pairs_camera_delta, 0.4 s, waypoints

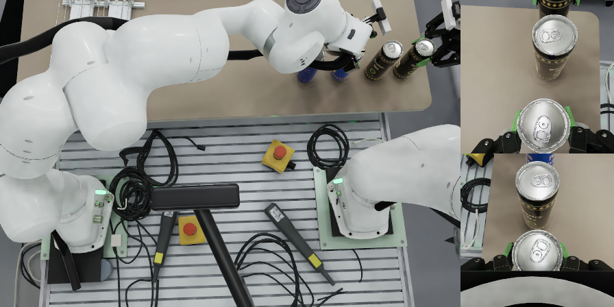R 496 -264 967, -52 23 82, -7 -97 22, 54. L 319 -258 970, 53 8 84, 22 95 -23, 52. Camera 992, 1 -23 -97

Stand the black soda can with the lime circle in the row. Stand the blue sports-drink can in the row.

R: position x=+0 y=+0 z=-2 grip=+26 | L: position x=+0 y=+0 z=-1 grip=+28
